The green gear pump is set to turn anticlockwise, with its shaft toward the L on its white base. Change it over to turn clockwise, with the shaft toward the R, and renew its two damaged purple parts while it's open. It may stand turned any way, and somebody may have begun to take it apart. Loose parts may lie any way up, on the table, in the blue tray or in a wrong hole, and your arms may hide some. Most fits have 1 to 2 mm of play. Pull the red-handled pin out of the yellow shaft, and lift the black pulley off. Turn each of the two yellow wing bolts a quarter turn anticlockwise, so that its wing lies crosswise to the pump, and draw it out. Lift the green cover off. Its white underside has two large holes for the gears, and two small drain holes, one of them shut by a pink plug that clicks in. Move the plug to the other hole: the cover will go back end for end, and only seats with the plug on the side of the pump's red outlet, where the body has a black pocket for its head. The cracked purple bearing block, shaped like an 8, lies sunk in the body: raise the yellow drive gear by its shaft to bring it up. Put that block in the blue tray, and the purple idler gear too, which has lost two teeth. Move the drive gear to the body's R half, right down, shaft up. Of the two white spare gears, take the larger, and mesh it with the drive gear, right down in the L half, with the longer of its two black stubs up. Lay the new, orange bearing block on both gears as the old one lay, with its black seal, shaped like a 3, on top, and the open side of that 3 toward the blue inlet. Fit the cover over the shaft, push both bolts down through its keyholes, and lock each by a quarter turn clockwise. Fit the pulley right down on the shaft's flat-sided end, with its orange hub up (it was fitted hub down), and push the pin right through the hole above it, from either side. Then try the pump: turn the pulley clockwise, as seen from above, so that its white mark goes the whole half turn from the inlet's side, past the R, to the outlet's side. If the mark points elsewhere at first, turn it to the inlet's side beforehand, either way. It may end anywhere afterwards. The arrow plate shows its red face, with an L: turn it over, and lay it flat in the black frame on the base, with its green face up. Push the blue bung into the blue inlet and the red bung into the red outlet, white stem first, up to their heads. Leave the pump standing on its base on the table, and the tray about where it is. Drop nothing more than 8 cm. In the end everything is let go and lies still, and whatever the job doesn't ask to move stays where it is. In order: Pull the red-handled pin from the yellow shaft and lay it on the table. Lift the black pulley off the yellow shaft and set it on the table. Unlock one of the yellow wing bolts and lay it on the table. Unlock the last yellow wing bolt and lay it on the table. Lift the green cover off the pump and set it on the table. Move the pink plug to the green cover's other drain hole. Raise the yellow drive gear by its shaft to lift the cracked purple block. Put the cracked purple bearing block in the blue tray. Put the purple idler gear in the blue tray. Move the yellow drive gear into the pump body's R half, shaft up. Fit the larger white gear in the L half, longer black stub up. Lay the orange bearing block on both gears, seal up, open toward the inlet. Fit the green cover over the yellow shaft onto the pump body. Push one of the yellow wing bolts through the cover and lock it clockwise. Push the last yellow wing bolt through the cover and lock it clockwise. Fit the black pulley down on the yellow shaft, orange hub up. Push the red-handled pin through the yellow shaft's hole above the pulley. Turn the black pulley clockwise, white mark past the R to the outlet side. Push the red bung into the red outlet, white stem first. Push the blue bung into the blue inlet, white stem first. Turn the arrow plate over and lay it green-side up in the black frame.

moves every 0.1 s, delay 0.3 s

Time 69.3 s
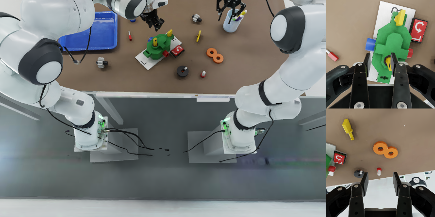C572 R581706431484588455594500467048e607615349 L496710426514598514580497440036e413612328

R503496510505497497500 L524513514502510499500
R502496510504497498500 L523514514502509499500
R502496511504497498500 L522514513501508499500
R502496511504497498500 L521513512501507499500
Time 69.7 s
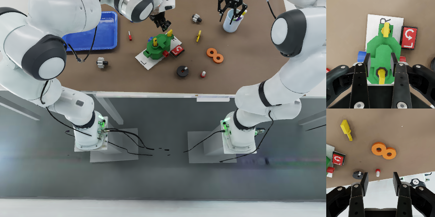C572 R582706431484589456594500467048e607614346 L504711427517597517574499432036e415613332

R502496511504497498500 L518511512501507499500
R501496510504497498500 L515512512500506499500
R500496509504497498500 L513513512500505499500
R499495507503498498500 L512514512500504500500
